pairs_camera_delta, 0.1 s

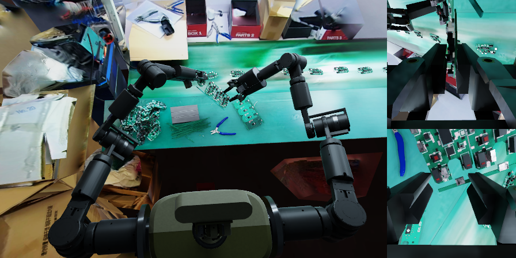R 177 -168 1204, -55 28 79, -58 -81 -11, 38. L 38 -236 1120, 62 -6 78, -78 8 62, 8. Camera 1184, 0 -40 -92

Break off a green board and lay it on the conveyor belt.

R: grip=-6 | L: position x=-16 y=-14 z=-10 rotation rx=+0.0 ry=+0.1 rz=-0.6 grip=-8
